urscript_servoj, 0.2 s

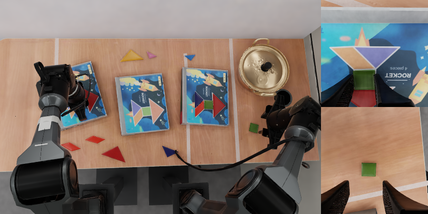R joints -44 103 -71 0 66 60, 243 -377 77, -2 1 -100, -97 23 2, 44. L joints 7 103 -67 1 59 -103, 316 206 36, -4 0 -100, 93 36 -4, 28. Camera 146 5 853, 19 -7 -98, 1 -100 7
servoj([-0.7711, 1.7956, -1.2409, -0.0052, 1.1459, 1.0521]) # right
rq_move(143) # right
servoj([0.1261, 1.8015, -1.1617, 0.0147, 1.0362, -1.8045]) # left
rq_move(183) # left

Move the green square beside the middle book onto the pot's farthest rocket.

rq_move(141) # right
rq_move(150) # left
